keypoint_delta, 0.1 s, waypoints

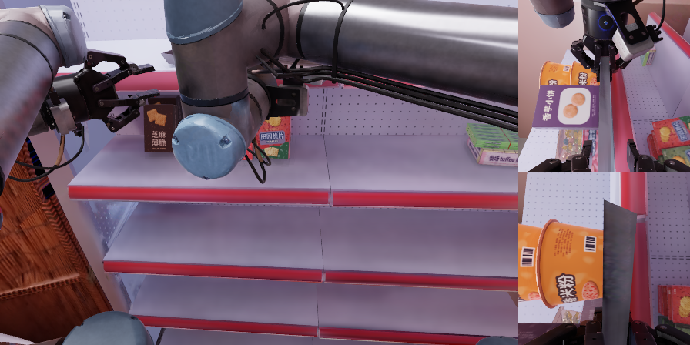R 14 176 616, 25 0 97, 0 100 0, 23. L -202 180 585, 82 0 58, 0 100 0, 39. Camera 790, -3 55 84, 100 5 0

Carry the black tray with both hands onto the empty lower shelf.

R523500494494523502494477502 L503497501498493502498503502
